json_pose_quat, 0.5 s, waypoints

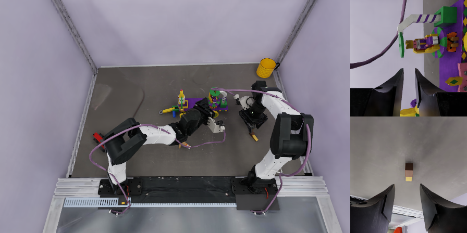R 266 -338 65, 0 3 -100, 51 -86 -2, 42. L 352 -104 173, 72 -67 -17, -20 3 -98, 17. Camera -162 12 954, 49 4 -87, 0 -100 -4
{"right": {"position": [0.266, -0.338, 0.065], "rotation": [0.013, -0.964, -0.266, -0.006], "gripper": 0.042}, "left": {"position": [0.352, -0.104, 0.173], "rotation": [0.224, -0.346, 0.683, -0.603], "gripper": 0.017}}

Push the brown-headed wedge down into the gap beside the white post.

{"right": {"position": [0.265, -0.342, 0.067], "rotation": [-0.001, -0.965, -0.261, -0.002]}, "left": {"position": [0.340, -0.025, 0.166], "rotation": [0.141, -0.515, 0.650, -0.541], "gripper": 0.016}}
